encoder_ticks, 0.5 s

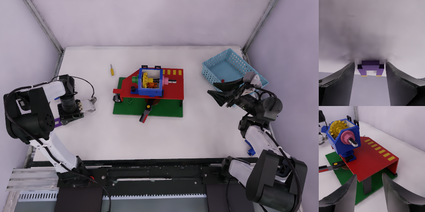R joints -20 67 23 63 -71 18, 296 -240 251, 61 78 12, 79 -61 0, 39. L joints 12 110 64 -47 -16 80, 281 446 13, -10 25 -96, -93 -37 0, 46. Camera -89 -10 837, 47 -2 -88, -2 -100 1
1821,2808,2308,2769,1239,2257,39,2187,3299,2773,1513,1867,2954,46

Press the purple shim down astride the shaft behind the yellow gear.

1829,2807,2311,2770,1247,2258,39,2187,3293,2774,1505,1868,2954,0
